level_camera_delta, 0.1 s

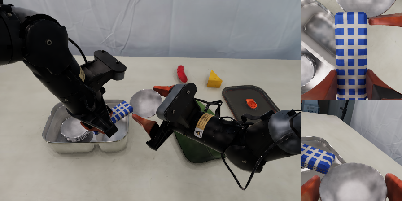R 1 334 325, -75 20 63, 57 -30 77, 77. L -97 332 270, 19 96 18, 67 1 -74, 33. Camera 485, 1 70 71, 100 -2 0

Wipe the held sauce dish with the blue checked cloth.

R500500500500500500488 L505505507501499500487
